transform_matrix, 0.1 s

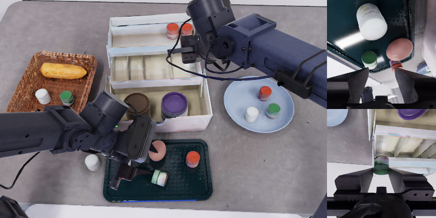R 420 -69 199, 66 15 -73, -21 98 1, 32. L 181 39 67, 1 -65 -76, 93 -27 25, 46. Camera -102 -8 715, 56 3 -83, 4 -100 0
right matrix: -0.716 -0.213 0.665 0.420 -0.148 0.977 0.154 -0.069 -0.682 0.012 -0.731 0.199; gripper: 0.032
left matrix: 0.371 0.929 0.013 0.181 0.708 -0.273 -0.651 0.039 -0.602 0.250 -0.759 0.067; gripper: 0.046

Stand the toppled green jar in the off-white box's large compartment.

right matrix: -0.714 -0.205 0.669 0.420 -0.142 0.979 0.148 -0.070 -0.686 0.010 -0.728 0.201; gripper: 0.019
left matrix: 0.372 0.928 -0.012 0.176 0.691 -0.285 -0.664 0.037 -0.620 0.239 -0.747 0.069
